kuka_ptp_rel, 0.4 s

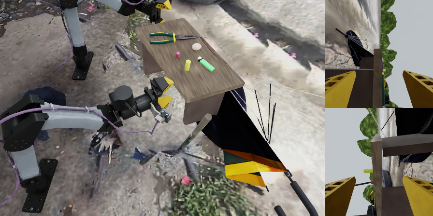R joints 33 112 67 43 0 93, 484 0 215, 84 53 -5, -7 2 -100, 93. L joints 29 100 58 33 59 -84, 458 400 236, 86 -51 -7, 7 -3 100, 93. Camera 516 -458 843, -7 52 -85, 100 7 -4

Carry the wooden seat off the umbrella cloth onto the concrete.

R: PTP_REL {A1 -0.31, A2 5.83, A3 9.27, A4 -3.55, A5 -0.43, A6 -0.10}
L: PTP_REL {A1 -4.21, A2 3.92, A3 3.13, A4 1.64, A5 -3.64, A6 -1.13}
